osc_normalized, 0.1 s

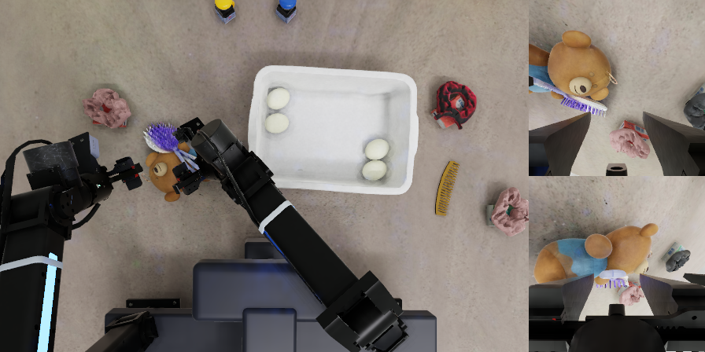R 344 158 109, 7 60 -79, -52 70 49, 62. L 318 303 135, 24 -10 -97, -33 93 -18, 63. Camera 304 16 853, 2 -1 -100, 1 -100 2

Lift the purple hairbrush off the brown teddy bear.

[0.000, 0.000, 0.000, 0.000, 0.000, 0.000, -0.48, 0.000, 0.000, 0.000, 0.000, 0.000, 0.000, -0.52]
